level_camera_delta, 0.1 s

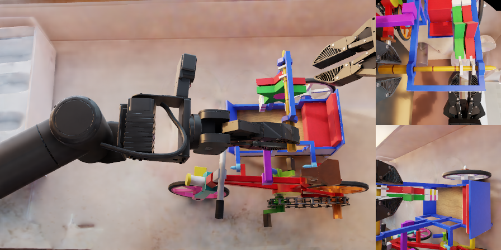R 198 653 316, -64 77 0, 0 0 -100, 22. L 128 648 197, 97 26 -1, 26 -97 -1, 25. Camera 909, -6 94 33, 100 6 0

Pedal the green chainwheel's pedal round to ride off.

R531510457490513503510 L467492500500500500499
